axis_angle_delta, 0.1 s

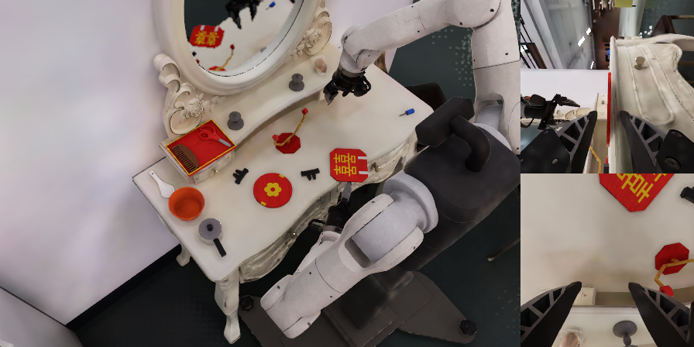R 464 -184 276, 16 0 -99, 10 99 1, 63. L 240 -37 141, 51 -86 0, -2 -1 -100, 31. Camera -124 614 1357, 41 -33 -85, -63 -77 0

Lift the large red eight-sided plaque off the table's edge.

right position: 0.0 0.0 0.0; rotation: 0.51 0.78 0.35 0.1; gripper: 6.4
left position: 0.5 -0.5 0.0; rotation: 0.77 -0.56 0.30 0.1; gripper: 3.0
